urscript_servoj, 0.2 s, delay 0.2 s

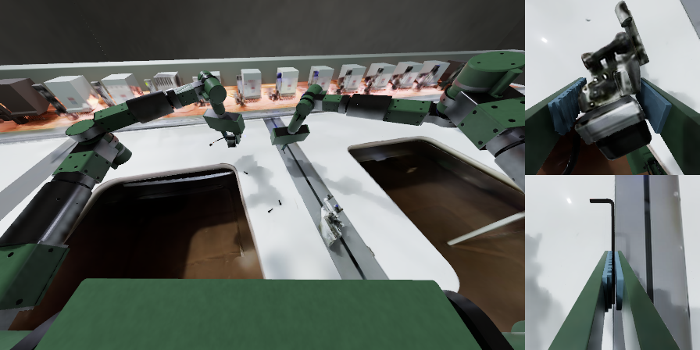R joints 12 86 -17 -60 88 61 45, 764 -105 842, 47 11 -87, 24 -97 0, 3. L joints -9 82 -4 -65 -83 83 -39, 755 143 890, 32 -11 -94, -32 -95 0, 56. Torso joints 547. Base. Head 0 46. Camera 138 -1 1283, 69 0 -72, 0 -100 0
servoj([0.2011, 1.4947, -0.2954, -1.0408, 1.5286, 1.0564, 0.7932]) # right
rq_move(245) # right
servoj([-0.1566, 1.4291, -0.0711, -1.1385, -1.4559, 1.4529, -0.6755]) # left
rq_move(89) # left
set_torso([0.547])
set_base([0.000, 0.000, 0.0000])
set_head([-0.0003, 0.7987])

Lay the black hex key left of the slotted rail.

servoj([0.1177, 1.6903, -0.2352, -0.6876, 1.5437, 1.0764, 0.6212]) # right
rq_move(255) # right
servoj([-0.1091, 1.3231, -0.0652, -1.0611, -1.4529, 1.3999, -0.4921]) # left
rq_move(211) # left
set_base([0.000, 0.000, 0.0001])
set_head([-0.0001, 0.7966])
